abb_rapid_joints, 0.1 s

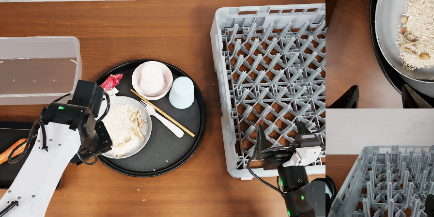R joints 0 0 1 -4 -4 2, 245 -235 182, 100 7 -6, 7 -100 -3, 94. L joints -11 80 55 -64 -2 -37, 220 213 99, 1 3 -100, 44 -90 -2, 43. Camera 24 43 888, 36 -1 -93, -2 -100 0
T_ROB_R: MoveAbsJ [-0.3,0.2,0.8,-4.3,-4.5,1.7], vmax, fine, tool0;
T_ROB_R: g_MoveTo 93.6;
T_ROB_L: MoveAbsJ [-10.9,79.6,54.5,-64.4,-2.3,-37.2], vmax, fine, tool0;
T_ROB_L: g_MoveTo 42.8;

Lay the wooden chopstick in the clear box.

T_ROB_L: MoveAbsJ [-17.7,81.5,58.0,-64.1,-4.6,-49.1], vmax, fine, tool0;
T_ROB_L: g_MoveTo 42.5;
